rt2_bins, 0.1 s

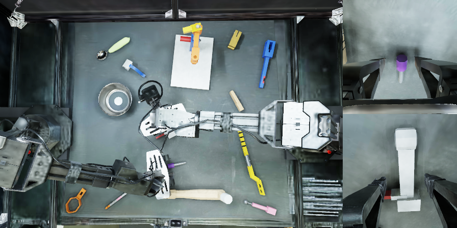R 34 35 30, 0 2 -100, 44 -90 -2, 45. L -120 21 16, 7 -24 -97, 97 23 1, 44. Camera 1 -7 855, 8 2 -100, 0 -100 -2

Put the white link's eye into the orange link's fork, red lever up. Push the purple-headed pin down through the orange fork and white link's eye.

0 128 128 128 128 128 128 69 128 128 128 128 128 128 74
